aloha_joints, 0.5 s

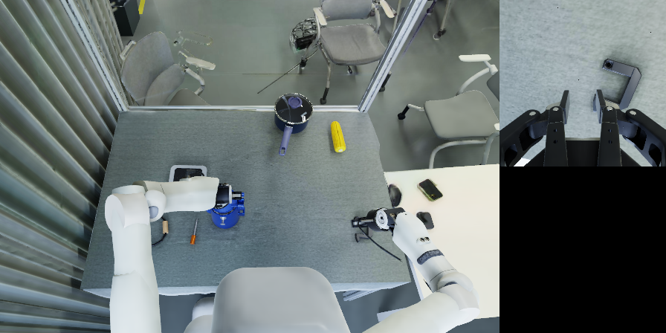R joints -43 -59 66 -75 6 0 52, 405 -407 100, 24 15 -96, 14 -98 -12, 35. L joints -102 9 -132 -86 79 40 -1, 482 82 196, 40 -2 -92, 0 100 -2, 32. Camera 45 15 1211, 48 -3 -88, -3 -100 1
[-1.783, 0.163, -2.305, -1.508, 1.380, 0.698, -0.017, 0.36, -0.750, -1.026, 1.157, -1.302, 0.105, 0.006, 0.908, 0.40]

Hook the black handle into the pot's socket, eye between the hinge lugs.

[-1.784, 0.161, -2.307, -1.508, 1.382, 0.696, -0.017, 0.00, -0.735, -0.950, 1.113, -1.069, 0.122, 0.033, 0.995, 0.41]
